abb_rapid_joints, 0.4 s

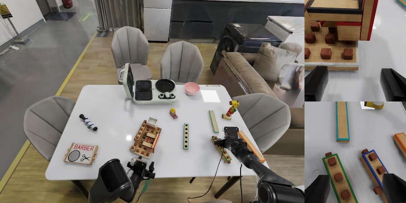R joints -13 81 -37 -45 9 38, 341 -382 108, 64 -26 -73, -18 -97 18, 59. L joints -60 110 -14 -32 -65 -2, 259 85 29, 81 -37 -45, -41 -91 1, 59. Camera -74 79 875, 69 -4 -73, -3 -100 2
T_ROB_R: MoveAbsJ [-12.7,81.3,-36.9,-45.1,9.2,37.9], vmax, fine, tool0;
T_ROB_R: g_MoveTo 59.3;
T_ROB_L: MoveAbsJ [-59.5,109.9,-14.5,-31.8,-64.7,-2.0], vmax, fine, tool0;
T_ROB_L: g_MoveTo 59.3;

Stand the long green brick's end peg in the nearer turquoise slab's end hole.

T_ROB_R: MoveAbsJ [-29.5,85.5,-33.8,-79.4,-20.4,52.0], vmax, fine, tool0;
T_ROB_R: g_MoveTo 59.6;
T_ROB_L: MoveAbsJ [-59.7,110.0,-14.5,-31.9,-65.8,-2.1], vmax, fine, tool0;
T_ROB_L: g_MoveTo 59.5;
